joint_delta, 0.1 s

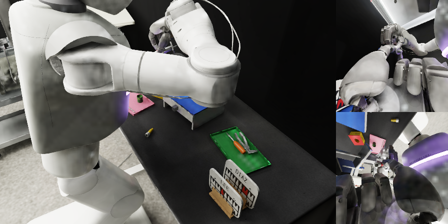R joints 99 -43 3 113 -111 24 32, 318 32 359, -2 19 -98, -27 -95 -18, 7, tips -45 -86 191, -43 -100 191, -30 -74 98, -9 -79 96, 11 -86 85. L joints 48 -55 3 103 52 50 -29, 292 47 336, 11 -36 93, -29 -90 -32, 16, tips -47 82 193, -47 108 195, -25 80 101, -5 81 94, 14 86 83. Camera -126 -782 819, 40 66 -63, 86 -52 0

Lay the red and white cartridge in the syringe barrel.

R490505497473513482529493r500500500 L500500500500500500500484t500500500
